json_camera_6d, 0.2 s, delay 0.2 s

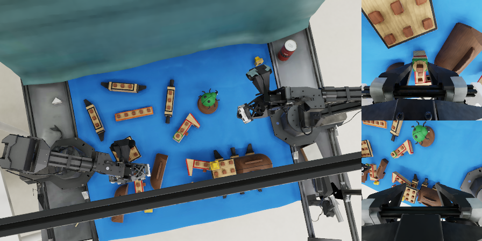R 232 -25 1154, -33 20 92, 87 -32 38, 66. L -178 215 1325, 13 24 96, 98 -20 -9, 30. Camera 1399, 0 -21 -98
{"right": {"position": [0.232, -0.025, 1.154], "rotation": [-0.375, -0.925, 0.066, 0.865, -0.324, 0.383], "gripper": 0.066}, "left": {"position": [-0.178, 0.215, 1.325], "rotation": [-0.170, -0.950, 0.262, 0.976, -0.199, -0.086], "gripper": 0.030}}

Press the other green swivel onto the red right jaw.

{"right": {"position": [0.230, -0.023, 1.162], "rotation": [-0.385, -0.920, 0.075, 0.873, -0.337, 0.352], "gripper": 0.066}, "left": {"position": [-0.182, 0.218, 1.324], "rotation": [-0.164, -0.949, 0.269, 0.978, -0.192, -0.082], "gripper": 0.000}}
